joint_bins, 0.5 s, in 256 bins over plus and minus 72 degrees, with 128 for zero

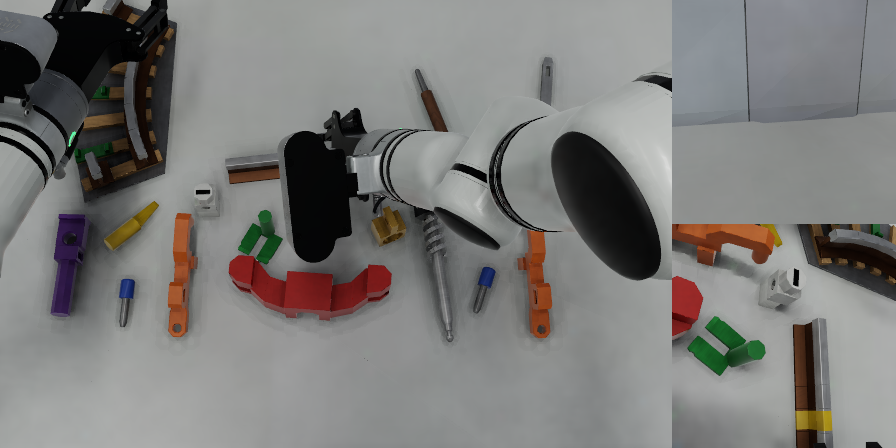R joints 109 111 -46 65 -30 -14 -40, 454 17 84, 46 32 -83, 85 10 52, 27. L joints -57 -78 6 -83 37 55 30, 549 208 208, 92 -20 -34, -21 -98 0, 63. Camera 110 14 790, 35 0 -93, 0 -100 0

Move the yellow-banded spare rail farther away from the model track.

109 138 138 92 116 148 124 107 128 128 128 128 128 128 128 255
